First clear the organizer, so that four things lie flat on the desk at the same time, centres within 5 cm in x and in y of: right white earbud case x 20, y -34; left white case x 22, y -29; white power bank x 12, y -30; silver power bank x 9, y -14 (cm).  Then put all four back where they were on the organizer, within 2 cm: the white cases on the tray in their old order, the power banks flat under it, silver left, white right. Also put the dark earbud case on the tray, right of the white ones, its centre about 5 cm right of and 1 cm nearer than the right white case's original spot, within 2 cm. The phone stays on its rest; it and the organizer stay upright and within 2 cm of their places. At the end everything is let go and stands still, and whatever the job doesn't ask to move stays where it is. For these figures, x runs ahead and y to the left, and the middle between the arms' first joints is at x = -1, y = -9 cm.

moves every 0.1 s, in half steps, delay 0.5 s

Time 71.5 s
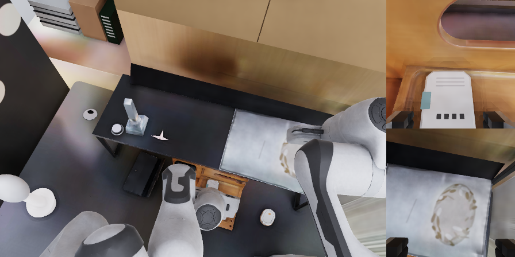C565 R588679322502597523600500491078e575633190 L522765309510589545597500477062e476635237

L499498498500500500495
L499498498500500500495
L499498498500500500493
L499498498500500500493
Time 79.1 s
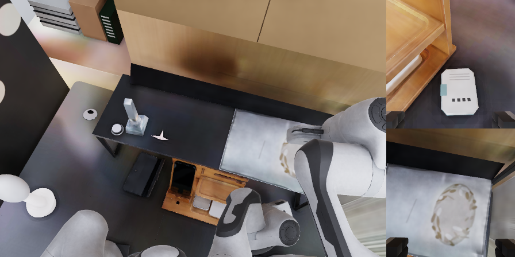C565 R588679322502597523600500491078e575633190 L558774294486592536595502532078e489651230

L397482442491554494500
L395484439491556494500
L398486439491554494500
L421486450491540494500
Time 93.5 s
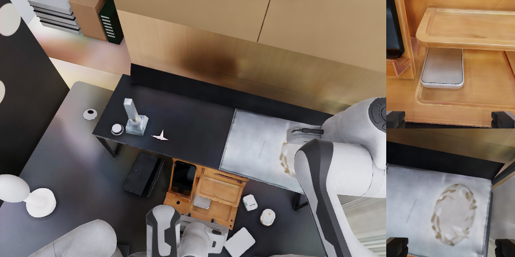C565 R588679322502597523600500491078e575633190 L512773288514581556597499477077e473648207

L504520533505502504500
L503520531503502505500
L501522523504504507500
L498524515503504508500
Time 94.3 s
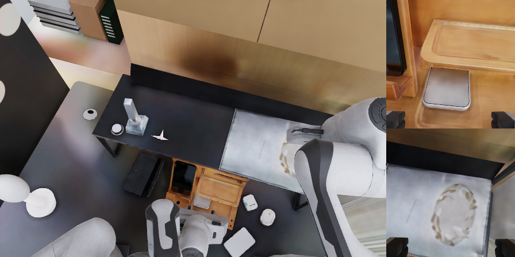C565 R588679322502597523600500491078e575633190 L513773294514580559598497481077e477650209

L501514509503502505500
L502506506
hold
L501498497
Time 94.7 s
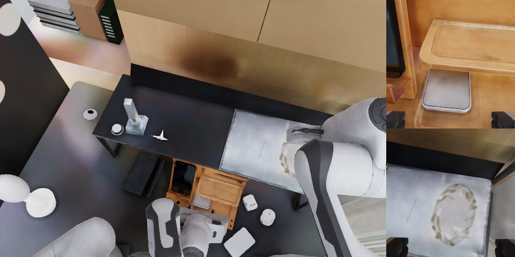C565 R588679322502597523600500491078e575633190 L513773295513580559598498481077e478650210

L500496496
L500496496
L500496496
L500496496
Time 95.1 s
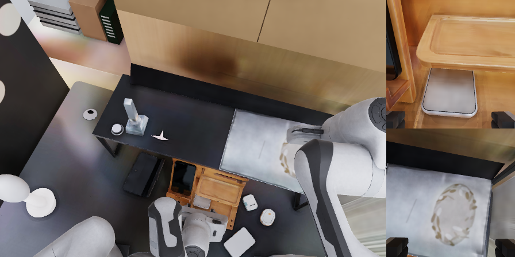C565 R588679322502597523600500491078e575633190 L512776297512579560598501480077e481653209

L500496496
L500496496
L500496496
L500504500
L500508504
L502512506
L502518511
L502522515
L502522515
L503522517
L505522518
L503520517
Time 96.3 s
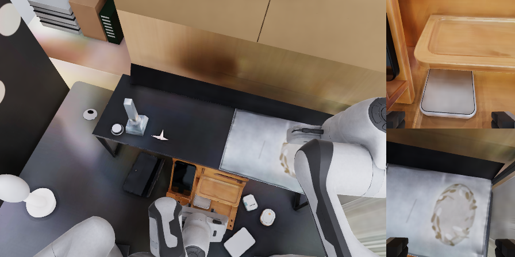C565 R588679322502597523600500491078e575633190 L513776297512579560598501479077e481654209

L502518515
L501516513
L500514512
L502514511
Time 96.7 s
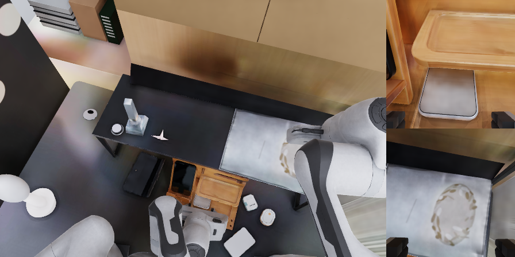C565 R588679322502597523600500491078e575633190 L513777298512580559598500480077e483654211

L502512511
L501510509
L500506504
hold
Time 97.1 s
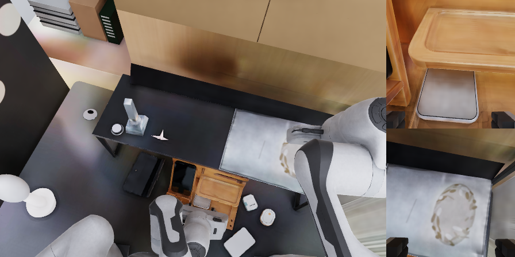C565 R588679322502597523600500491078e575633190 L513778298512580559598500480077e484655212

hold
L501496497
L501496497
L500496496
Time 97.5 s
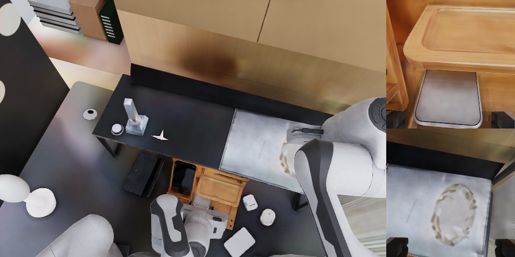C565 R588679322502597523600500491078e575633190 L513780300512579560598501480077e485657212

L500496496
L500496496
L500496496
L500496496
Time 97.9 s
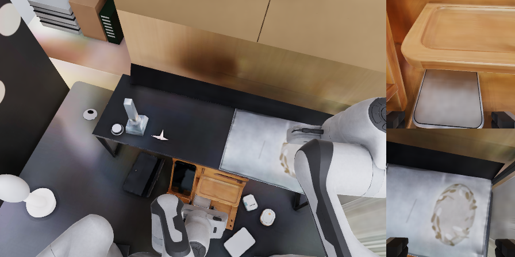C565 R588679322502597523600500491078e575633190 L513780300512579560598501480077e486658212

L500496496497500499494
L500496496497500499494
L500496496497500499487
L499496498497500499487
L499496498497500499494
L499496498497500499487
L497496499497500499494
L497496499498498501494
L497486495498498501494
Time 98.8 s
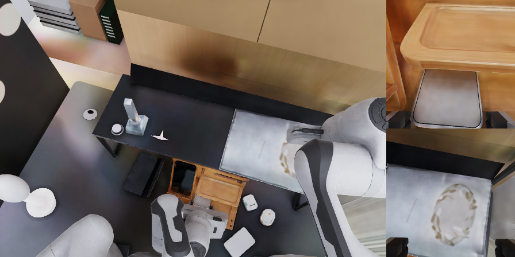C565 R588679322502597523600500491078e575633190 L513780300512579560598501480064e486658212

L495478489500498500504
L498466478
L497458466
L496464446
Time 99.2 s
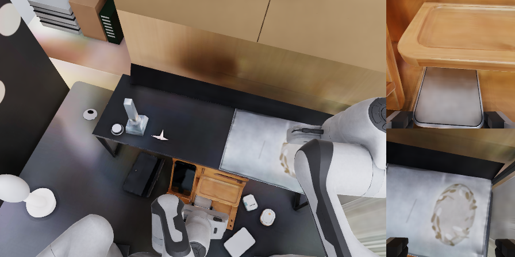C565 R588679322502597523600500491078e575633190 L514780299512580559598500479062e486658212

L496474429499498503500
L489484415501492502500
L486490407501486502500
L486492426503486501500
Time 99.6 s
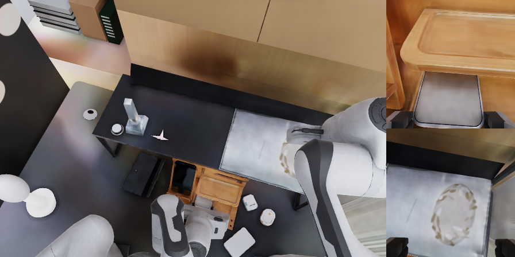C565 R588679322502597523600500491078e575633190 L515778298513580559598499480062e483655212

L488488425504478500500
L488484425504468500500
L493484436503470498500
L504486438503464498500
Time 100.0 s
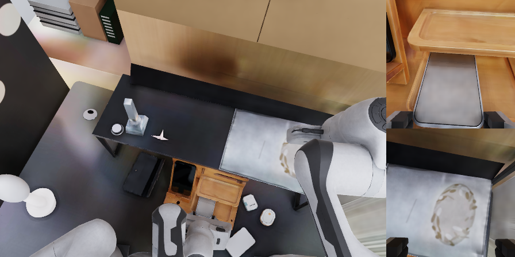C565 R588679322502597523600500491078e575633190 L515774288511581558598500481062e474650205

L512490445502456496500
L517492456501448497500
L523492462501446497500
L526492467499446498500
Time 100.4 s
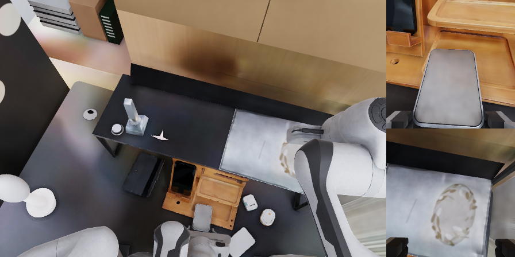C565 R588679322502597523600500491078e575633190 L512774277503580559600502492062e462648197

L526494470501446497500e525484529
L525500472501444497500e538484538
L524504475499444498500
L524514475497444499500
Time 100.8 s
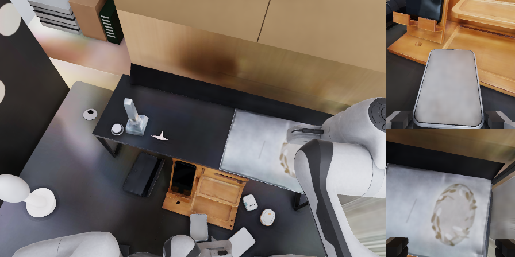C565 R588679322502597523600500491078e575633190 L511773269490580560599501514062e455647194

L526524477498446501500
L519532478498462501500e557512530
L516538480498476501500e548514524
L510538482498488501500
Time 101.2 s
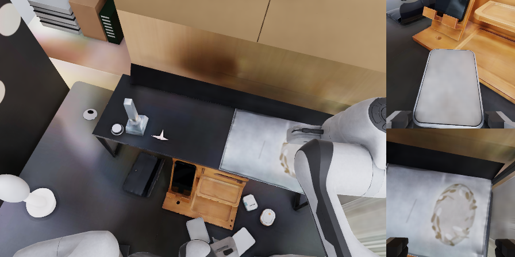C565 R588679322502597523600500491078e575633190 L513772265475579556591500541062e457645197

L508530486501494502500
L508526486
L509526487e523512507
L508530490e525514506
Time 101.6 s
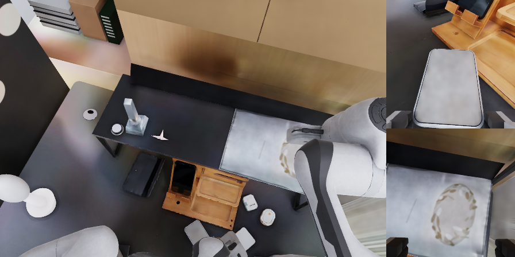C565 R588679322502597523600500491078e575633190 L515774264463580548579500561062e464644202

L510526494
L510520494
L511514495
L510510494
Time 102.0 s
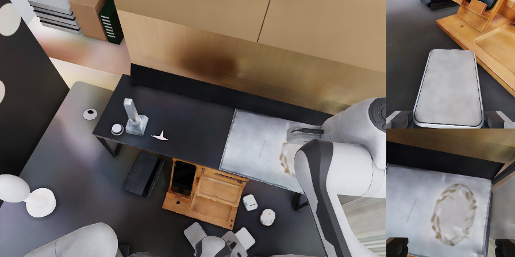C565 R588679322502597523600500491078e575633190 L515777263461580546577501564062e467645204

L509510492
L507510493
L505508497
L502506503
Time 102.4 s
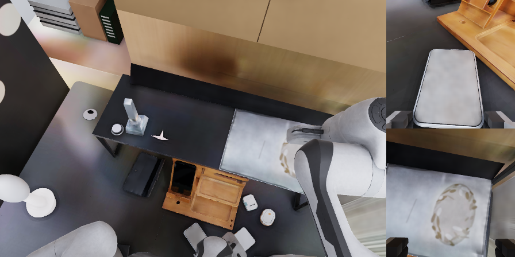C565 R588679322502597523600500491078e575633190 L515779263461580546577501564062e469646205

L502504506
L500504507
L502504506
L500504504
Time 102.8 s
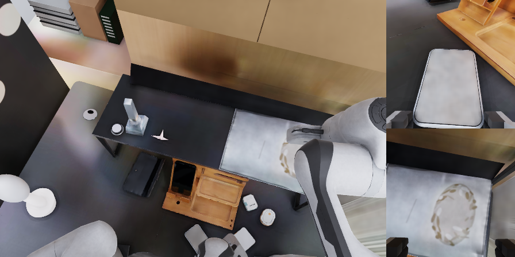C565 R588679322502597523600500491078e575633190 L516780262461580546577501564062e470646205

L502504503
hold
hold
hold
